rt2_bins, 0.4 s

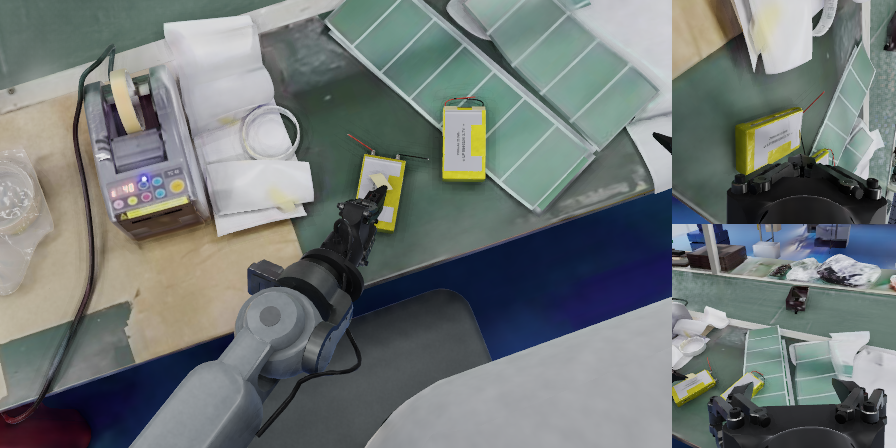R 300 -441 256, 76 33 -56, 39 -92 -2, 89. L 375 -131 59, 54 -62 -57, 56 -24 79, 1. Camera 116 27 1109, 22 -8 -97, -34 -94 0

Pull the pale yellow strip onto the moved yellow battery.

0 128 128 128 128 128 128 0 129 127 119 128 128 128 255
